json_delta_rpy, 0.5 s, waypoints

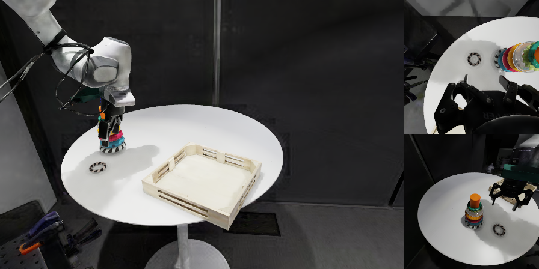R 455 277 111, -18 18 -97, 74 68 -1, 88. Camera 184 -484 528, 61 64 -48, 72 -69 -1

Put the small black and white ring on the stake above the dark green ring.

{"arm": {"position": {"x": -51.8, "y": 22.5, "z": -56.3}, "rotation": {"roll": 0.8, "pitch": 0.2, "yaw": -1.0}}}
